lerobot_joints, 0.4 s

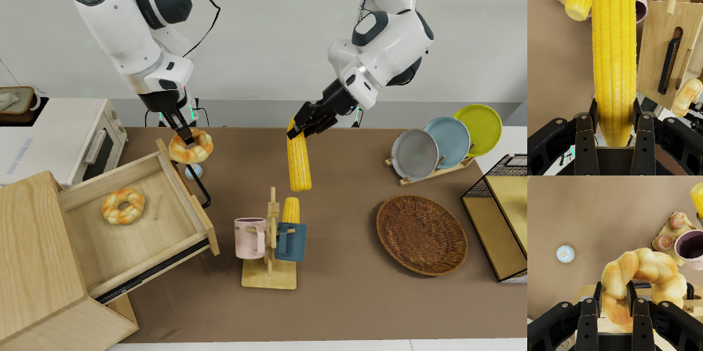R joints 9 8 2 -81 13 89 -108, 564 -197 354, -4 21 -98, 86 51 8, 31. L joints -37 -5 16 -107 -40 121 -31, 556 75 347, 16 -66 -74, 41 -63 66, 40. Camera 1072 -31 892, -59 3 -81, 2 100 2
{"right_j1.pos": 9.1, "right_j2.pos": 7.7, "right_j3.pos": 2.3, "right_j4.pos": -80.5, "right_j5.pos": 13.0, "right_j6.pos": 88.5, "right_j7.pos": -108.1, "right_grip.pos": 36, "left_j1.pos": -37.3, "left_j2.pos": -4.7, "left_j3.pos": 15.5, "left_j4.pos": -106.7, "left_j5.pos": -40.5, "left_j6.pos": 120.7, "left_j7.pos": -31.2, "left_grip.pos": 45}

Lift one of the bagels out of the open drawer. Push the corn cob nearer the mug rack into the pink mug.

{"right_j1.pos": 9.5, "right_j2.pos": 4.4, "right_j3.pos": 3.0, "right_j4.pos": -84.3, "right_j5.pos": 12.4, "right_j6.pos": 88.3, "right_j7.pos": -111.2, "right_grip.pos": 0, "left_j1.pos": -39.0, "left_j2.pos": 0.4, "left_j3.pos": 13.5, "left_j4.pos": -104.2, "left_j5.pos": -45.4, "left_j6.pos": 123.9, "left_j7.pos": -34.0, "left_grip.pos": 0}
